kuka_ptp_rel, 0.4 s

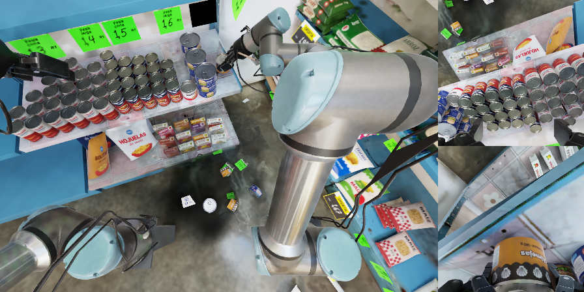R joints 90 -54 88 -140 -54 -65, 729 -17 626, 22 59 -78, -94 35 0, 66. L joints 71 -127 113 -102 -81 -16, 369 366 930, 47 1 -88, -1 100 1, 88. Camera 73 -4 1254, 38 0 -93, 1 -100 1

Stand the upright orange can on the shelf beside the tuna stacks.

R: PTP_REL {A1 -0.07, A2 -0.11, A3 0.10, A4 0.07, A5 0.03, A6 -0.08}
R: GRIP(26.7)
